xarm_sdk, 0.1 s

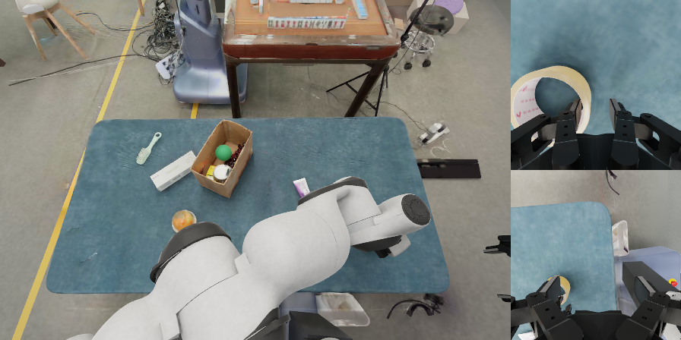R 285 -537 300, -4 2 -100, -100 2 4, 85. L 390 -331 49, -1 0 -100, -60 80 1, 34. Camera 246 3 852, 40 4 -92, 9 -100 0
right.set_servo_cartesian([284.5, -536.6, 299.8, 177.8, 1.2, -91.2])
right.set_gripper_position(850)
left.set_servo_cartesian([390.0, -330.9, 49.2, 179.5, -0.3, -143.4])
left.set_gripper_position(341)

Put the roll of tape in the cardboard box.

right.set_servo_cartesian([284.5, -536.6, 299.7, 177.8, 1.2, -91.2])
left.set_servo_cartesian([393.5, -340.0, 44.0, 179.7, 0.0, -143.4])
left.set_gripper_position(1)
